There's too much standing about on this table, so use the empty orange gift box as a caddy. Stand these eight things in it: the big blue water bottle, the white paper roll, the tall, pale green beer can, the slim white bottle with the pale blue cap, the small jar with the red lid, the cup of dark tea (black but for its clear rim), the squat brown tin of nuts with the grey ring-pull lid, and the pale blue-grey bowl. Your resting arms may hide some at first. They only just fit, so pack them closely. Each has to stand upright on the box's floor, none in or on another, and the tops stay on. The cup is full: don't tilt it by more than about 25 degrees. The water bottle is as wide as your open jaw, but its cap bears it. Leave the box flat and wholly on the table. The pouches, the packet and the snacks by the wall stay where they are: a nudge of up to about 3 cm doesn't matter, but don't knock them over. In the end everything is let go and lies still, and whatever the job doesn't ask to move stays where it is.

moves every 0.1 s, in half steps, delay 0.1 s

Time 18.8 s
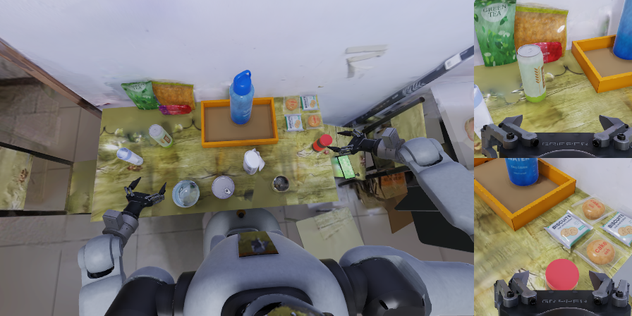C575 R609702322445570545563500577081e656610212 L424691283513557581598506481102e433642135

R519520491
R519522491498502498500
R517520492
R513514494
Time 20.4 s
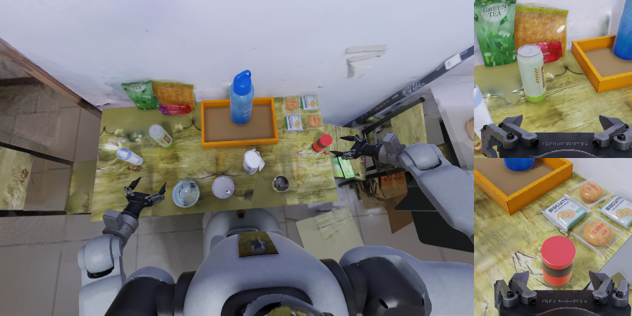C575 R615708319447572545564500576081e656608214 L424691283513557581598506481102e433642135

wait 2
R486524512498500498500
R475542523
R478544511
R487542504
R487536506
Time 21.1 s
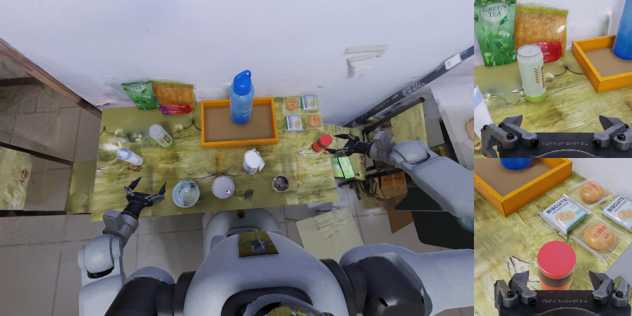C575 R611714323448572545565499576081e655599227 L424691283513557581598506481102e433642135

R485532506
R489526507
R491520507
R493516507
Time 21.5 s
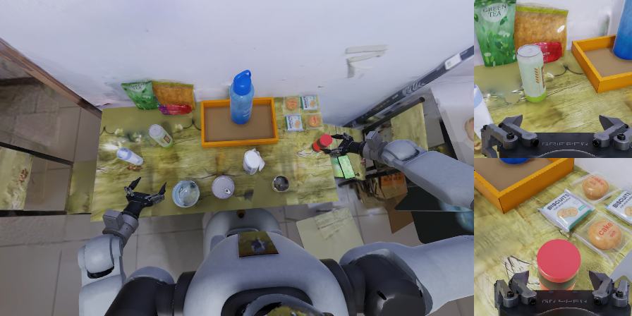C575 R608719325448573544565500576081e653595238 L424691283513557581598506481102e433642135

R493512505
R493510505
R493510505
R493510505
